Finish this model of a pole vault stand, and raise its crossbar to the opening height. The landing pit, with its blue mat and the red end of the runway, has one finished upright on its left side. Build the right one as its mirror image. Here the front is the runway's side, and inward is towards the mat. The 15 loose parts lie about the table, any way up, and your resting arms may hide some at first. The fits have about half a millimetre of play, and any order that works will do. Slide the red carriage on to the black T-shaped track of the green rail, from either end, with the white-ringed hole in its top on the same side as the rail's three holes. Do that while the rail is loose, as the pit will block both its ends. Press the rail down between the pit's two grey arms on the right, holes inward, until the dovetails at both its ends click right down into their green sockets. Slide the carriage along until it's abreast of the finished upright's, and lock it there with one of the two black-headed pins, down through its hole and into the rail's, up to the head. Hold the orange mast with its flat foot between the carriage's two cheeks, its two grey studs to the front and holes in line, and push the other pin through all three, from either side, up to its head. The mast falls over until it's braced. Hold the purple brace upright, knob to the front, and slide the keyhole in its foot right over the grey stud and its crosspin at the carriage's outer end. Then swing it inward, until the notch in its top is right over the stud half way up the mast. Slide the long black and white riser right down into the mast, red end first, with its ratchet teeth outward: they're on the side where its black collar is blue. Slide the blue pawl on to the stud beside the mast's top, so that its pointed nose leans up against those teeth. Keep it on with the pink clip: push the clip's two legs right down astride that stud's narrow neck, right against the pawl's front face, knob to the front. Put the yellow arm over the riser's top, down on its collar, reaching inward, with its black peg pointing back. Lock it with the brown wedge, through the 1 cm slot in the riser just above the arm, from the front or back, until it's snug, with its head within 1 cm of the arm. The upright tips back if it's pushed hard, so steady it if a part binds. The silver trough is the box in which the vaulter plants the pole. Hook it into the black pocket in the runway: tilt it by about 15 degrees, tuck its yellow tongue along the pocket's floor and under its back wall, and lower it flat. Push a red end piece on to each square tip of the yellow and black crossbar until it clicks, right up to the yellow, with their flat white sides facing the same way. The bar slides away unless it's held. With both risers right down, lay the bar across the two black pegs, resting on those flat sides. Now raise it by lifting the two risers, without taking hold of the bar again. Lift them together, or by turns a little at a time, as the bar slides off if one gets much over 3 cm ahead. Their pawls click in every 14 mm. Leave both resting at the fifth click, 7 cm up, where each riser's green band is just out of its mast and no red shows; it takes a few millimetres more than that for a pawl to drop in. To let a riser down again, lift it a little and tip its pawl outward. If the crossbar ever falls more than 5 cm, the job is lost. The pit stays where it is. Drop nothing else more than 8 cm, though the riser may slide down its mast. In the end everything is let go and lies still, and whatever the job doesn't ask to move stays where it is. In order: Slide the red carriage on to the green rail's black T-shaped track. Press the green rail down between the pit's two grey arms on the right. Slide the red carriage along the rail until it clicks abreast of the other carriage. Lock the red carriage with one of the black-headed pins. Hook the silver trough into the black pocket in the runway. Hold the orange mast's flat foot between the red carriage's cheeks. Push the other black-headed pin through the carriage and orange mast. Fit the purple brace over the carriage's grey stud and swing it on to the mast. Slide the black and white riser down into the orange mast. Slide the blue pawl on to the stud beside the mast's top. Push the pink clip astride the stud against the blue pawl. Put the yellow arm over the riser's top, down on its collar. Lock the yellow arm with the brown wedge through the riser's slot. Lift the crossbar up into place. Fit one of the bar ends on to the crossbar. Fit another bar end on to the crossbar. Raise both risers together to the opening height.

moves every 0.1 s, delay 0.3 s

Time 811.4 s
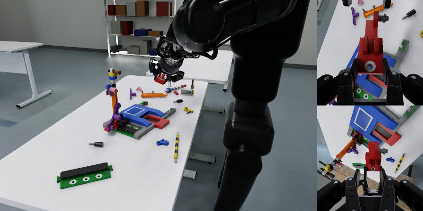C524 R507560488459576449410457508042e575492563 L500573475473567570591542495041e519513370

L500497505
Re499494497 L499498502
Re499494497 Le498495501
R498498500 Le498495501
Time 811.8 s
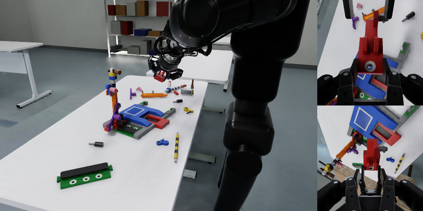C524 R507560488459576449410457507042e575491563 L500571477475567570590542491041e517511372

L498498500
L498498500
hold
hold
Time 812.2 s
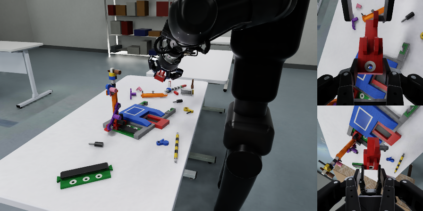C524 R507560488460576449410457507042e575490563 L500571478475567570590543491041e517510373

hold
hold
hold
R499503498
